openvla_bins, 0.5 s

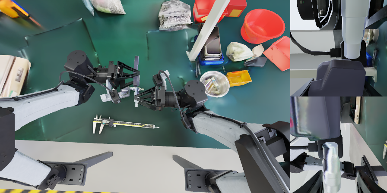R -22 9 471, -100 -2 4, 4 32 95, 39. L -34 -72 475, 100 3 0, -1 32 95, 49. Camera 624, -2 -31 -95

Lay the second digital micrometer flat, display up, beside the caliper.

128 127 128 128 128 128 82 128 128 128 128 128 128 17
